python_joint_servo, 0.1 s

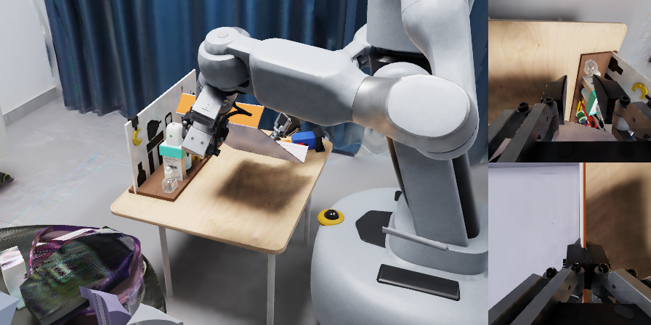R joints -66 52 -22 96 87 1 16, 335 -31 79, 54 50 -68, -16 -73 -66, 2. L joints 77 -48 -29 -114 -145 -16 -66, 386 271 213, 40 -27 -87, 91 15 37, 30. Camera -54 1102 756, 32 -80 -51, -93 -36 -1
right.servo_j([-1.155, 0.913, -0.392, 1.670, 1.526, 0.011, 0.281])
right.gripper.move(0.002)
left.servo_j([1.338, -0.841, -0.512, -1.987, -2.527, -0.283, -1.144])
left.gripper.move(0.030)

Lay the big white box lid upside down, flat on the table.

right.servo_j([-1.182, 0.907, -0.362, 1.633, 1.590, 0.021, 0.159])
right.gripper.move(0.000)
left.servo_j([1.471, -0.870, -0.536, -2.049, -2.502, -0.223, -1.020])
left.gripper.move(0.023)
